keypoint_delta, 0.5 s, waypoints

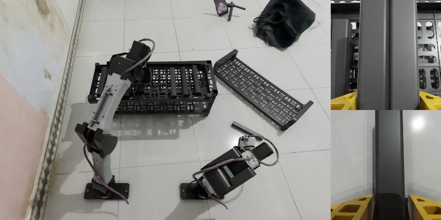R 396 925 302, 18 85 50, 94 0 -34, 29. L -102 634 551, 1 81 58, 100 -3 2, 45. Camera 940, 1 86 51, 100 -2 0

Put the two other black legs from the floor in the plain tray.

R500500500504500499496500502 L496541511484499505493493503
